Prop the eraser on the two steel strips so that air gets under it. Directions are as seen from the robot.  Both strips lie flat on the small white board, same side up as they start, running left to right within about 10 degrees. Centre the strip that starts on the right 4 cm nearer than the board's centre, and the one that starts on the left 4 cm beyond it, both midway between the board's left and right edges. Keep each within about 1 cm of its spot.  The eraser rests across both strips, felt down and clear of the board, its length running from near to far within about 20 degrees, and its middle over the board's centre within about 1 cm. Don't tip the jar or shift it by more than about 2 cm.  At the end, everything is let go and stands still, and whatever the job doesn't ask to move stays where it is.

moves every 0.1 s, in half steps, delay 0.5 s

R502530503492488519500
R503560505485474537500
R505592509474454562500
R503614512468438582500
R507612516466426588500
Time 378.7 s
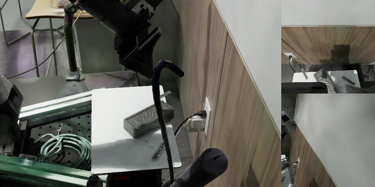C539 R507610407573568507507503400073

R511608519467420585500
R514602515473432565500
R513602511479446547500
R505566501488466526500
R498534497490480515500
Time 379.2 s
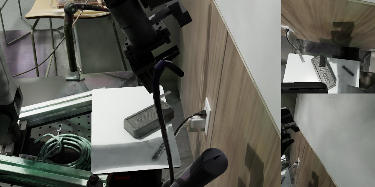C539 R507623407540591508526496404073

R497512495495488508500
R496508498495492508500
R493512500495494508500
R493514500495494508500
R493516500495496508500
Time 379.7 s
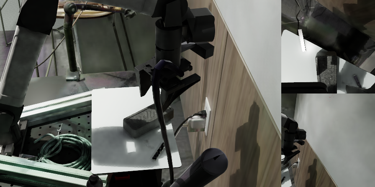C539 R509640411502600503558502418073

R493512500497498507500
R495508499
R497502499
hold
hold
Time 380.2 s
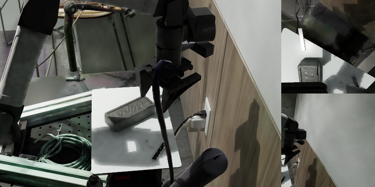C539 R510640411501600502560501420073

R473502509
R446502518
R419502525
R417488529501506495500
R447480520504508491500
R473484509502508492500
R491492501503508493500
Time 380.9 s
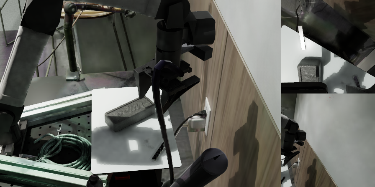C539 R507642411497600500562502421073

R491496501502508496500
R493494500502508496500
R493494500502506496500
R496492500502506496500
R497494499
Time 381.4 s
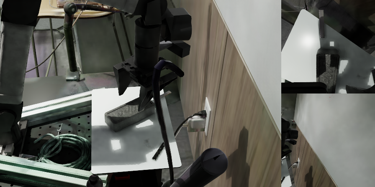C539 R496642415496600500563502422073

hold
hold
hold
hold
hold
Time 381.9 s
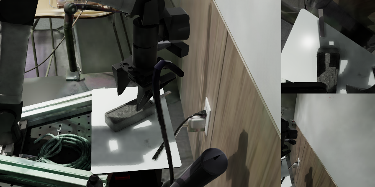C539 R495642415498600500561501421073

R501518502
R502536503500502500500
R499546503
R497552502
R496548500499502505500
R495546499498502508500
R493536497498502508500
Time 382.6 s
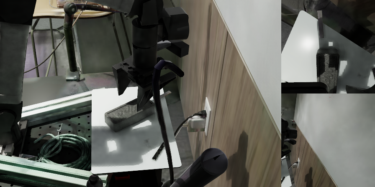C539 R496643415500600500560501420073

R495528499498502508500
R495522499498500508500
R496520500498500508500
R496520498498500508500
R496520498498500508500
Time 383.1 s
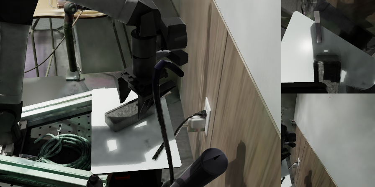C539 R497649415502600501559500419073

R497514499
R498506501
hold
hold
hold
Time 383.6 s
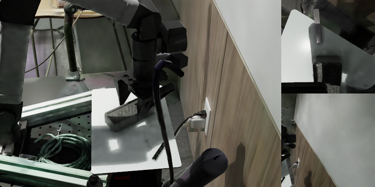C539 R496651415500600501559500419073

R502500499500500500460
R502500499500500500460
R502498499500500500460
R501498502499500498460
R501498502499500498460
R502498499500500500460
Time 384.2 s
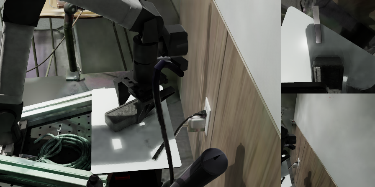C539 R496653415498600500559501419066

R501470502500504500490
R500442504502508499490
R490436546501544495490
R481444586500580488490
R474482590500590488490
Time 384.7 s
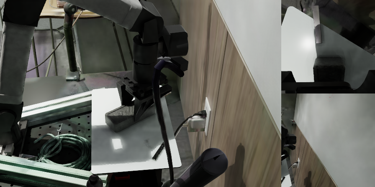C539 R496653415498600500559501419046

R480512575500586488490
R490526541501562490490
R485528518501538497490
R487514510501518497490
R491504508501508497490
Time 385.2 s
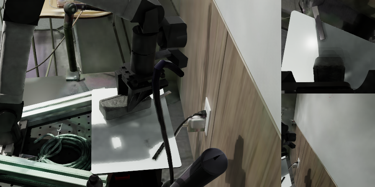C539 R491648421494600499541501409046

R491498505
R496496505
R496496505
R496496505
R495496503
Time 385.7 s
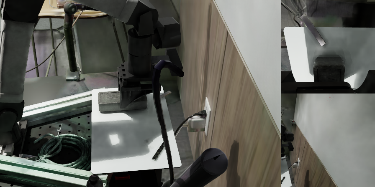C539 R490653428498600500510500401046

R497494502
R498494501
R500496500
R500496500
hold
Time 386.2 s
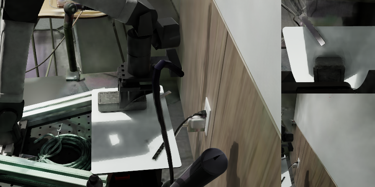C539 R489653428498600500509500400046

hold
hold
hold
R500500500500500500529
R500500500500500500529
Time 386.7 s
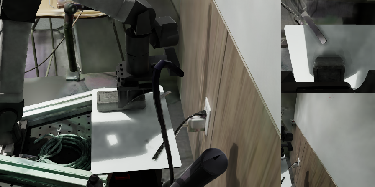C539 R489652428498600500510500400046

R500500500500500500527
R502500499500500500507
R500500500
hold
hold
R502472499
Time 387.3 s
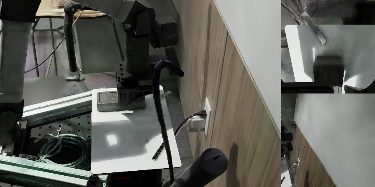C539 R489652428499600500510500400071

R502446499
R527432467501480497460
R564430439506460490460
R581452401506434490471
R583476374504416495493
R581494366502400499507
R581506366499390503500
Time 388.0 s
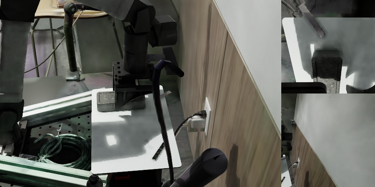C539 R487649427495600498510499401067

R581512363498390504500
R584510364498394504500
R568532395499416503500
R550554428499434503500
R529550462500458504500
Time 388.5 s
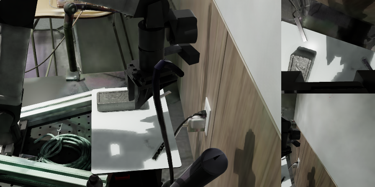C539 R500640408501600501546500411031

R509540480501474509500
R497532488502486511500
R496530489501492509500
R496530489501496509500
R495528487501498509500
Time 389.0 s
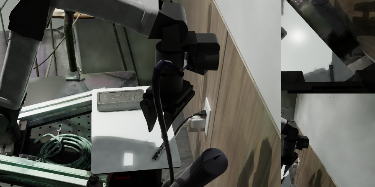C539 R512643388502600500583498444031

R496522489501498509500
R498514492
R499506498
hold
hold
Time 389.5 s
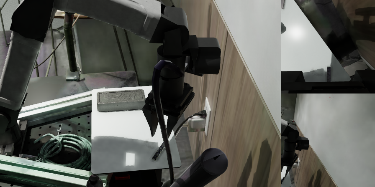C539 R513645388501600500588500452031

hold
R499516498500504500500
R500532496500508500500
R496542493500508500500
R493542492501506502500
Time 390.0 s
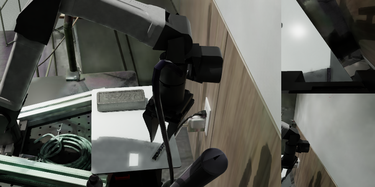C539 R513648386498600501588502453031

R492526495501506502500
R496512498
R498504501
hold
hold
hold
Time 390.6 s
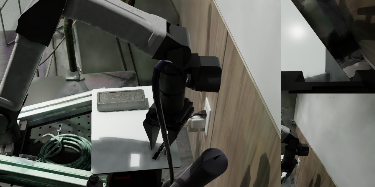C539 R513654385498600501587502452031

R498504501
R500506500
R500504500
hold
hold
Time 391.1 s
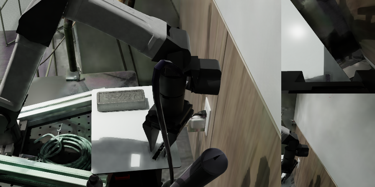C539 R513654385498600501587502451031

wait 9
R500500500
R500496500
R500496500500500500469
R500496500500500500469
R498496501501500502484
R497496502501500502493
R497496502501500502493
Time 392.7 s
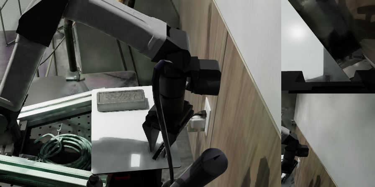C539 R513655385498600501586502450031

R499496503501498502493
R498472504
R497450507
R477444532500480496493
R468442559501462486493
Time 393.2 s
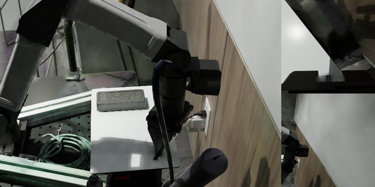C539 R513655385499600500586501450007

R435448583501440486493
R426456598501422486493
R425470596502420487493
R424480592503422489493
R448500566503440489493
R473518544504456488493
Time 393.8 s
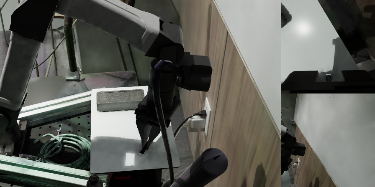C539 R504651389492600500590508457007

R496524521503474489493
R500520512502484492493
R506502510501488490493
R506494510500490493493
R506490510500492493493
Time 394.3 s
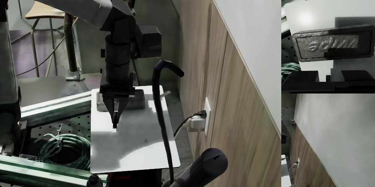C539 R487651406494600499600506500007

R506490510500492493493
R506490510500492493493
R506490510500492493493
R505490509500492493493
R505492504501494495493
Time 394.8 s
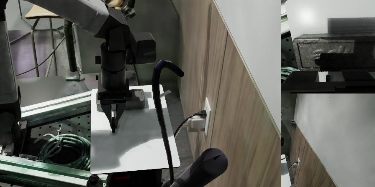C539 R486655407495600499600505505007

R504492502
R504494500
R502496499
hold
hold
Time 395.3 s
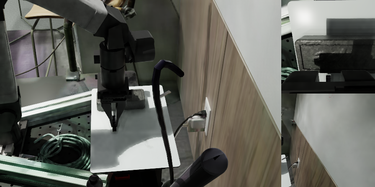C539 R486655408496600499600504509007

hold
hold
hold
R502500499500502500523
R502500499500502500523
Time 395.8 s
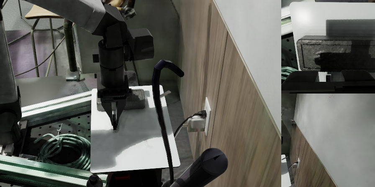C539 R487654409498600499599503510007

R502500499500502500520
hold
hold
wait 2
R500470500
R500440500
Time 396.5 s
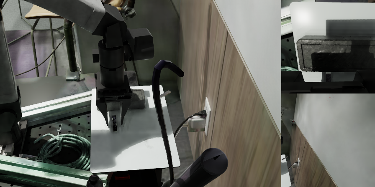C539 R487654409498600499599502510031

R538422529501524495500
R580416560502548487500
R606448588501582490500
R604486601500606500500
R599510604500618504500
R598512607499622503500
R573530587500600500500
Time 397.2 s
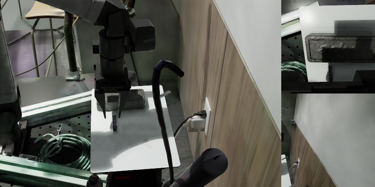C539 R488645410496600499600504505031

R548552565501578497500
R514546536499548503500
R509528523499528503500
R507512516500514500500
R506506515500506500500
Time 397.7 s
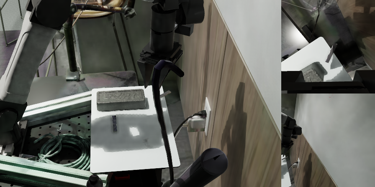C539 R512642429499600500585501447031

R504508511
R504508511
R501510509
R499508505
R499504503
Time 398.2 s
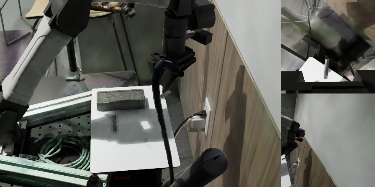C539 R515647433498600500569501427031

hold
hold
hold
hold
hold
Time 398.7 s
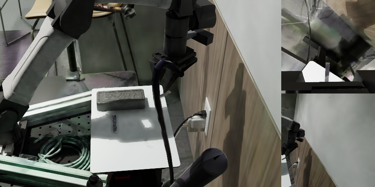C539 R516648435499600500568501427031

R500520500500508500500
R498538501500518500500
R496548500500516500500
R485554495497512507500
R481540492496506509500
R486528492497504507500
R488520491
